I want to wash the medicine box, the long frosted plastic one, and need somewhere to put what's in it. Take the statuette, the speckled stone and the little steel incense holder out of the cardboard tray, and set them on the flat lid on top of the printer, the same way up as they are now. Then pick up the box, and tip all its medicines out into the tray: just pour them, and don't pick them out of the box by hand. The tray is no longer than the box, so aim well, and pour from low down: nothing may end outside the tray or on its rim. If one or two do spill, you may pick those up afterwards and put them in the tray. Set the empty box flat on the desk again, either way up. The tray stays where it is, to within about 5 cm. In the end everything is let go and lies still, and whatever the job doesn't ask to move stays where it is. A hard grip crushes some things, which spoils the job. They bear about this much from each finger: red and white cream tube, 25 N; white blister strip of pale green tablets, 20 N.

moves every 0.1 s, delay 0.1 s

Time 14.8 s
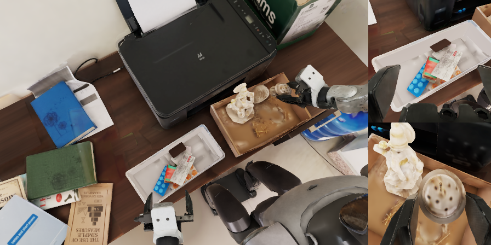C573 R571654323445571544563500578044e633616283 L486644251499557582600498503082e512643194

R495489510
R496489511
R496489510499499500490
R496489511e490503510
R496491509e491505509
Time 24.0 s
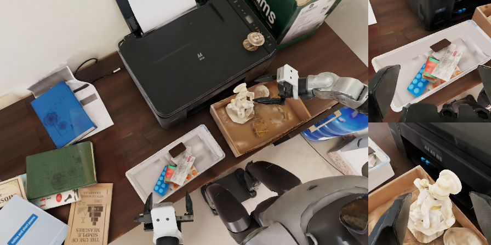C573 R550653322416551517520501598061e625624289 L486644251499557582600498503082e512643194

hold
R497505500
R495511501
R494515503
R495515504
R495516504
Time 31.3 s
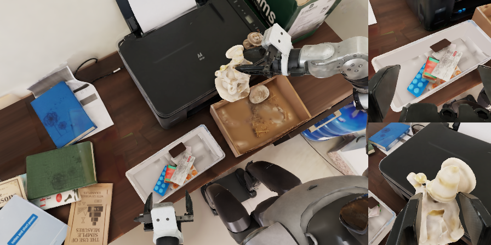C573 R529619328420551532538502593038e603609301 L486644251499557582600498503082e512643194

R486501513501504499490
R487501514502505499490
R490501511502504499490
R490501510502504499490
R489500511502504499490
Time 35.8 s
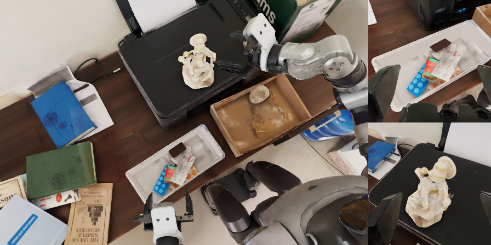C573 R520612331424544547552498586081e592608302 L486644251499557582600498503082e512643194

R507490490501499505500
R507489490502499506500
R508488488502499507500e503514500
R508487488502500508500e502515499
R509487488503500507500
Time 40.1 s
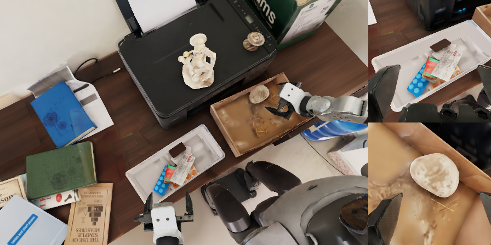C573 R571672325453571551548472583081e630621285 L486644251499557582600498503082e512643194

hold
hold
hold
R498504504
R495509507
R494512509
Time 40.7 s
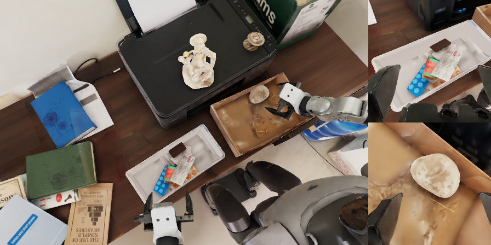C573 R570674326452571551548472583081e629622285 L486644251499557582600498503082e512643194

R494513510500501499500
R494513510
R495513510
R495512510501500498500
R496508508
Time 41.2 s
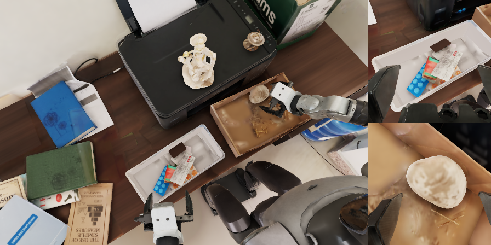C573 R567679330453572551548472583081e626627287 L486644251499557582600498503082e512643194

R497506506
R497505504
R496504504
R496504504
R496504505
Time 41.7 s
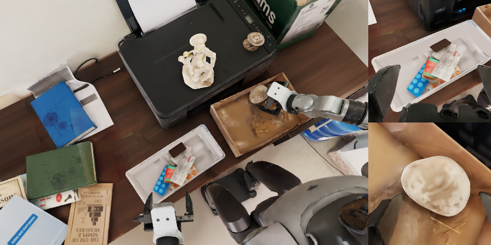C573 R567682331454572552548471583081e623629288 L486644251499557582600498503082e512643194

R495504504
R496502503500500500460
R497500502500500500460
R498499502501500500460
R498499502501500500460
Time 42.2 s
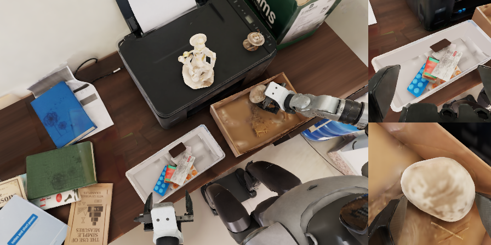C573 R566683332454572551547471583068e622630289 L486644251499557582600498503082e512643194

R498498502501500500460
R499493500
R500487499
R500482497
R498478498
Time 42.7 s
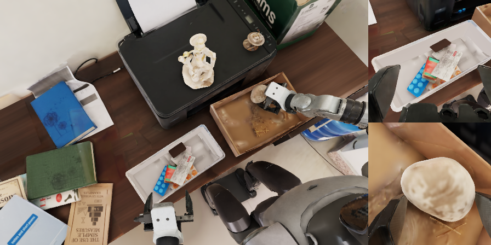C573 R567682331456573552547470583068e623629289 L486644251499557582600498503082e512643194

R497478498
R497481498
R497487499
R497492501
R497494502
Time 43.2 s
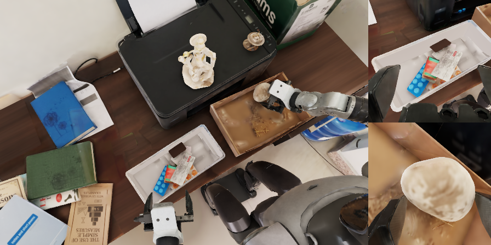C573 R567677330455573551546470583068e624626289 L486644251499557582600498503082e512643194

R497494502
R497495502
R497495502
R498496501
R498497501
R499498501
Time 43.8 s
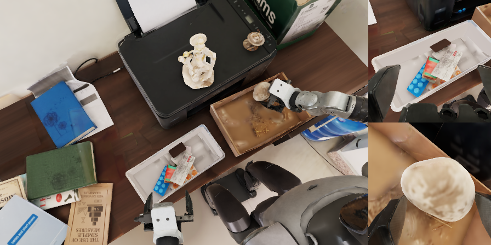C573 R566675331454572552547470583068e624625289 L486644251499557582600498503082e512643194

hold
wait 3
R500494500
R499488500
R498484500500499500490
R497484499
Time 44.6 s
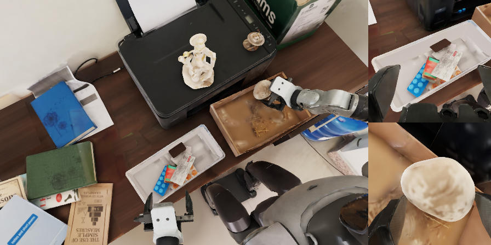C573 R566673331454572552547470583068e625624289 L486644251499557582600497503082e512643194

R498484499499498500490 Le502494493
R497484498 Le502493491
R498484499 L501499501
R498488498 L500498501
R498488499499499500490
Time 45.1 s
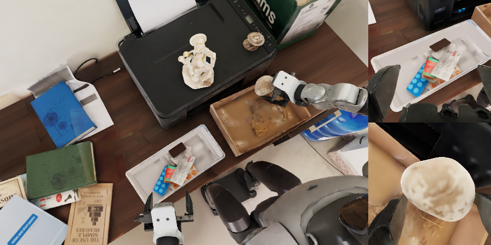C573 R565665331453572551546471584068e625620290 L487644251499557582600497503082e512642193

R498486500
R498484500
R499484499
R499485499499499500490 Le501495494
R499485500 Le501495494
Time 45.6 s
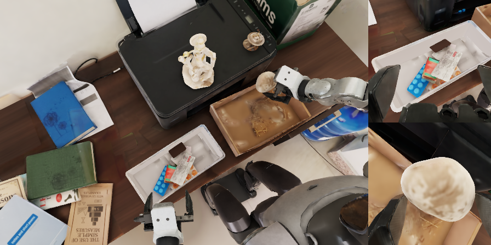C573 R564658332452572550545471584068e624616291 L486644251498557582600498504082e512641192

R498485500
R499488499499499500490
R499487500
R499486500
R498484501500499500490
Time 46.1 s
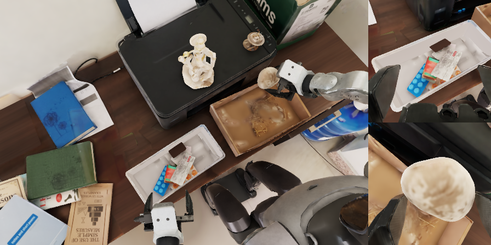C573 R563651331450572549543471585068e624613292 L486644251499557582600498503082e513640191

R499485501
R499485501499499500490
R499485501
R500485502
R497487503
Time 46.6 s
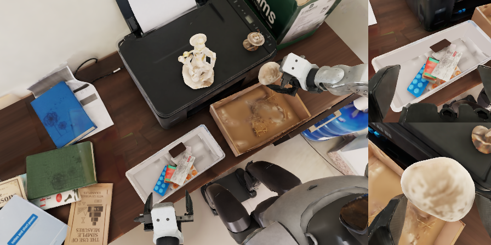C573 R561643332449571548541471586068e622610293 L486644251499557582600498503082e513640191

R494489505499499500490 Le501495495
R493491505 Le501495495
R492496507
R490499509500500499490
R488501510
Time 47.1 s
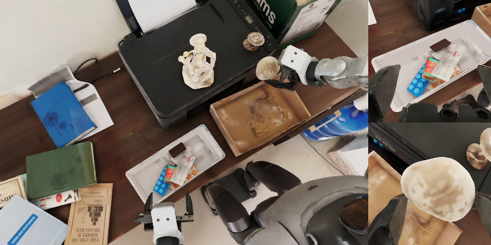C573 R556639333447571546539473588068e619608296 L486644251499557582600498503082e513639190

R489500511500500499490
R494501509
R494501509501500498490
R491501509
R487500510501499499490
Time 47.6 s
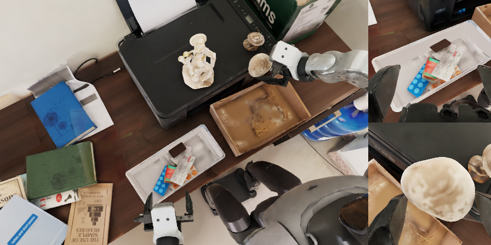C573 R551639335446572544538473589068e613608298 L486644251499557582600498503082e513639190

R487501511
R488501511501499499490
R486500511
R487499511
R491500509501500499490 Le501496496
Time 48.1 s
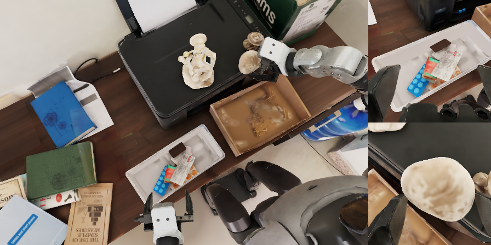C573 R545640338445572543535474590068e607608300 L486644251499557582600498503082e513639190

R492500509501499499490 Le501495496
R489499510
R485498510
R486499511502499499490
R487499511
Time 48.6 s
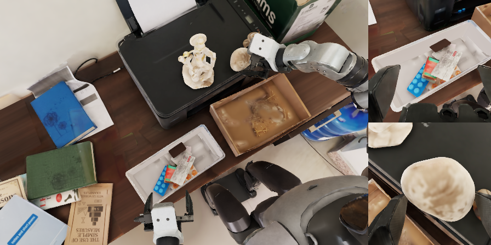C573 R540640341444572541534474591068e601607301 L486644251499557582600498503082e513638189

R487499512502499499490
R487499511
R491499509
R493499508502499499490
R492500508
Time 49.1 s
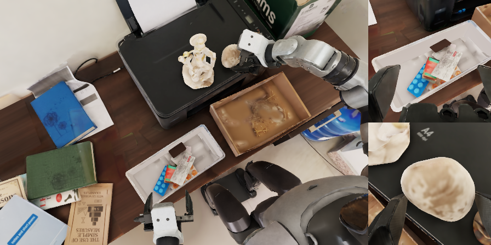C573 R534640344444572540533475591068e594607302 L486644251499557582600498503082e513638189

R493503506
R497505505
R500504503
R500505503
R500504502 Le501495496
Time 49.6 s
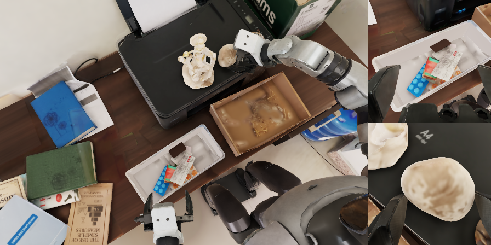C573 R532642345443572540532475591068e592608301 L486644251499557582600498503082e513638189

R500503502 Le501495496
R501502502502500499515
R500501501502500499515
R500500501502500498512
R502502501
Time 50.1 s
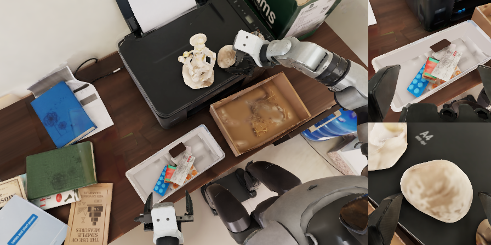C573 R531642346442570541532473591081e592608301 L486644251499557582600498503082e513637188

R502503501
R502502500
hold
R504497497 L500500500500500500460
R507493494 L500500500500500500460
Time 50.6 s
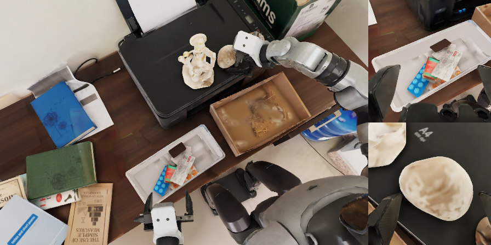C573 R533643346444572542532472591081e593608301 L486644251499557582600498503068e514637188

R509490491 L500500500500500500460
R508490489 L500500500500500500475
R509491488 L500500500500500500488
R509492489
R508493489
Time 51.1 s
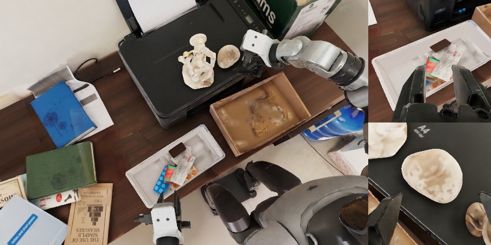C573 R538638343445571543532470590081e598606301 L486644251499557582600498503025e514637188

R506495490
R505495490
R505495491
R505496491
R505496492
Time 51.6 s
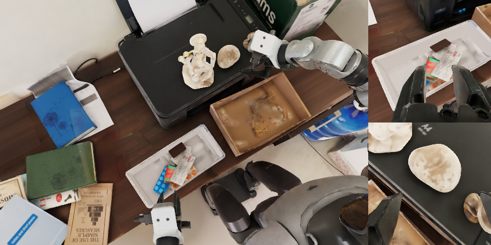C573 R540635340445571543531470590081e602605301 L486644251499557582600498503025e514637188

R504497492 Le501495496
R504497493 Le501495496
R503497494
R503498494
R503498495
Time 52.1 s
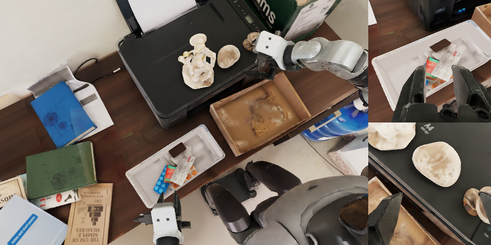C573 R542633338445572543531470590081e604604301 L486644251499557582600498503025e514636187

R503498495
R503499495
R502498495
R502499496
R502499496
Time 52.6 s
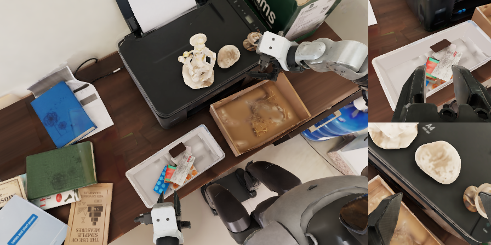C573 R543632337445572543531470590081e605603300 L486644251499557582600498503025e514636187

R502498496
R503498496
R503498496
R502498496
R502498495
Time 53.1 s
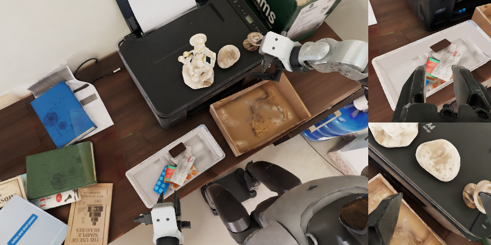C573 R544631336444571543531470590081e606603300 L486644251499557582600498503025e514635187

R502499496 Le501495497
R501499497 Le501495497
R500500498
hold
hold
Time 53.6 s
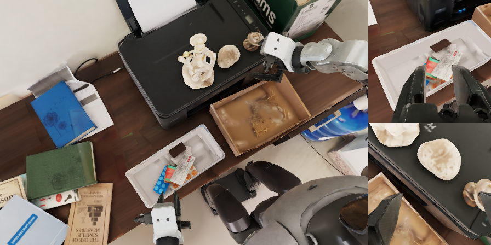C573 R545630335445572542531471590081e606603300 L486644251499557582600498503025e514634186

hold
hold
hold
hold
hold
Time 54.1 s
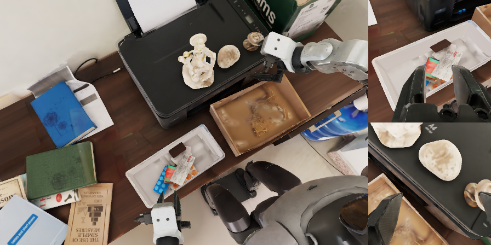C573 R545630335444572542531472591081e608602299 L486644251499557582600498503025e514634186

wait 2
R508504504498502499500e504500499
R528513513495508497500e512499496
R558525524490517493500e523497492
R587533530486525491500e531495487
R609537525482530491500e535494482
R623535515482534492500e536493477
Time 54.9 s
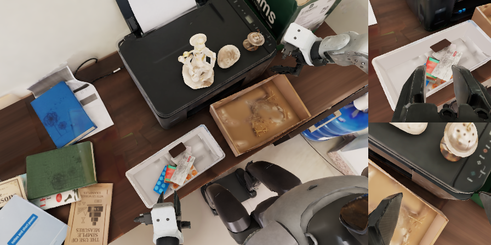C573 R573639344463583542554483582081e617601295 L486644251499557582600498503025e514634186

R627529501483535493500e533493474
R617522488485532495500e528493474
R595515482488526496500e520495478
R562510484492517497500e512497486
R531507491496508498500e505499494
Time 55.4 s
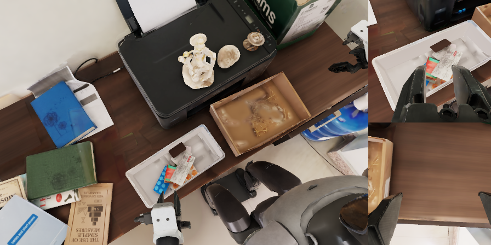C573 R619647341486592536585492553081e629598285 L486644251499557582600498503025e514634186

R513504497498503498500
R506503498
R505503499
R504503499
R504503499
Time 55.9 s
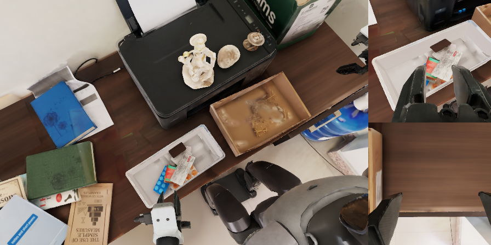C573 R621647340488593535586492551081e630598284 L486644251499557582600498503025e514634186

R503502499
R503501500
R502501500
hold
hold
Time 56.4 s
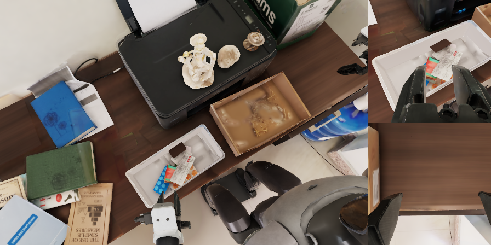C573 R622648340489593535586491550081e630598284 L486644251499557582600498503025e514634186

hold
L500500501e499500501
L501501504501502499500e498501502
L502501508503504497500e496503504
L503500513505506496500e494505507
L505500518506508495500e492507510
L507501522507510494500e490507512
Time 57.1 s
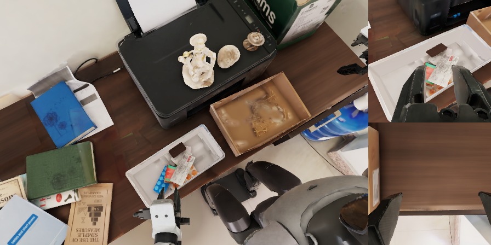C573 R622648340489593535586491551081e630598284 L488644255506552585600493496025e512636189

L508502524508511493500e489508514
L510502526508513493500e488508516
L512502529508514493500e487508519
L513503530508515494500e486507521
L515504531507516494500e485505523
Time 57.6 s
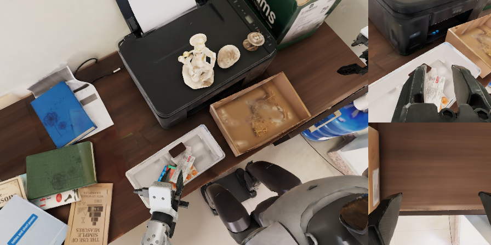C573 R622648340489593535586491551081e630598284 L492644266526540588596485478025e507639195

L516505531506517495500e484503524
L518505531505518496500e484502526
L519507529504519497500e485500527
L519508527502519499500e485498528
L518510525501518501500e486496528
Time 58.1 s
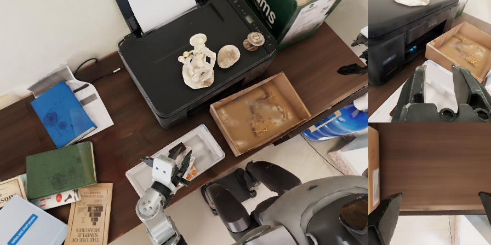C573 R622648340489593535586491551081e630598284 L500645281554529579584481449025e499639208

L517511523500517502500e487494527
L515513520499517504500e488491527
L512514517498516506500e489489526
L508515514498515508500e490488525
L504515511497514510500e491487523
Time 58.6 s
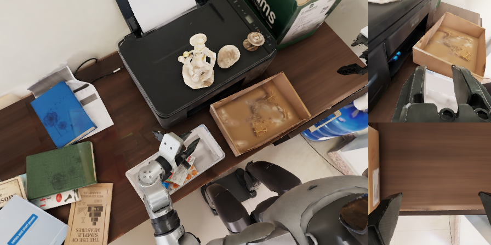C573 R622648340489593535586491551081e630598284 L505651290570534563570485430025e494636219

L500514508497513511500e492485522
L496513505496511512500e493484519
L492513503496510513500e494484517
L488511501496509514500e495484516
L485509500496508514500e496484514
